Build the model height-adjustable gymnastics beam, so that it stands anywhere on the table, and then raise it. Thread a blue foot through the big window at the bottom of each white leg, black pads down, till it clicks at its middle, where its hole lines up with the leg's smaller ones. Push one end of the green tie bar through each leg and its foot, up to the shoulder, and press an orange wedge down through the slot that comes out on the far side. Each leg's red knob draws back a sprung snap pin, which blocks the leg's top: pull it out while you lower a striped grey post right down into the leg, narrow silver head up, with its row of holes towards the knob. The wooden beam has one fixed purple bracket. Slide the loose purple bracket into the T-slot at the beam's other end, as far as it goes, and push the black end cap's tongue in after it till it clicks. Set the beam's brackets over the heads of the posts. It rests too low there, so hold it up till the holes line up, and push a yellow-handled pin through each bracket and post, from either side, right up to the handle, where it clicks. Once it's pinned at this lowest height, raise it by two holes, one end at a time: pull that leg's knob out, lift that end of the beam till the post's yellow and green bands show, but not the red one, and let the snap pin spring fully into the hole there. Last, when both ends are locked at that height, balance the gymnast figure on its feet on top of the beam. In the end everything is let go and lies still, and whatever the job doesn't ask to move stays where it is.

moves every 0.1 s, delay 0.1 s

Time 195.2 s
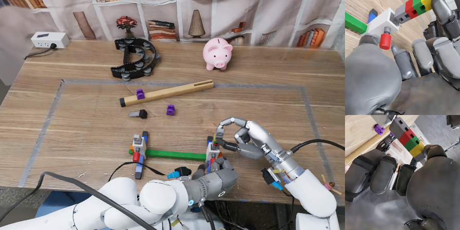C557 R528646326404526510490501401018e563643203 L527669314507550586600500492032e408634252

L500504505
L501502502500500500489
L501500500499500500489
hold
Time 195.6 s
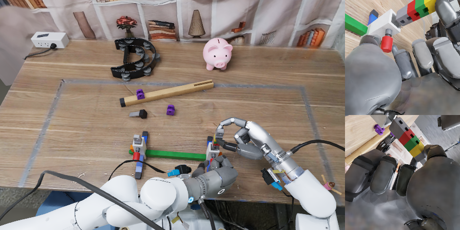C557 R528646326404526510490501401018e562643202 L528670315507550586600500491026e408634253

hold
hold
hold
L500499501500500500478
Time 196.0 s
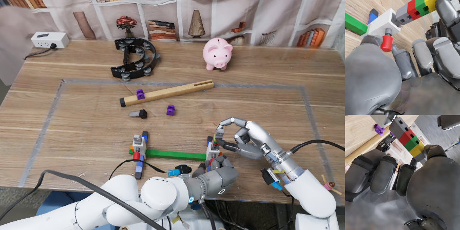C557 R528646326404526510490501401018e562643202 L528670315507551586600500491023e408634253

L500500500500500500478
L500499500500500500485
L500499500500500500485
L500499500500500500485
L500499497
L500499494
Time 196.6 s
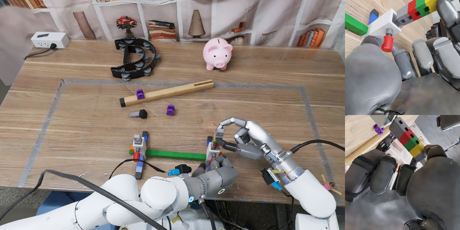C557 R528646326404526510490501401018e562643202 L527670315507551586600500492019e408634253

L500500493
L500500494
L500500495
L500500496
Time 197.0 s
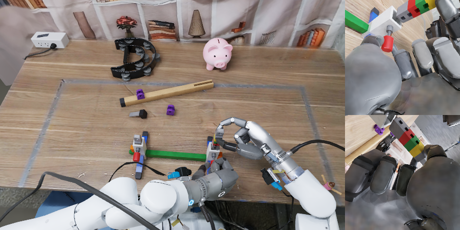C557 R528646326404526510490501401018e562643202 L527670313507551586600500492019e408634252

L500500498
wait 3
R500501501
hold
R500502501500499499490
R499502502
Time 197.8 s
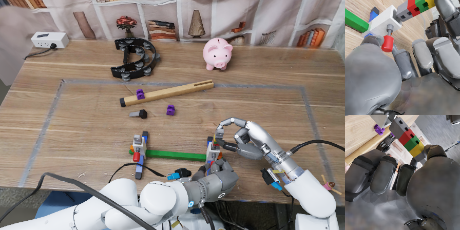C557 R528646326404526510490501401018e562643202 L527670313507551586600500492019e408634252

R499504501
R500506500
R500507500
R500507501
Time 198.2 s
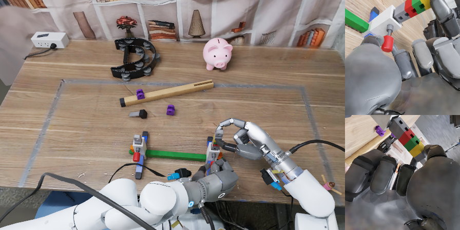C557 R528648327404527510490501400018e563643203 L527670313507551586600500492019e408634252

R500507501
R500505501
R500504501
R500503501
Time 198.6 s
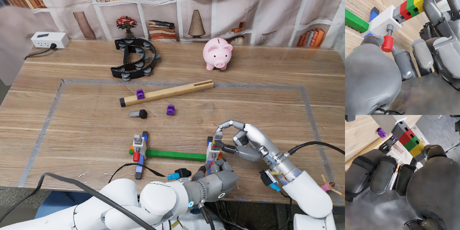C557 R528650327404527510490501400018e562643204 L527670313507551586600500492019e408634252

R500504501
R500505501
R500506501
R500507501
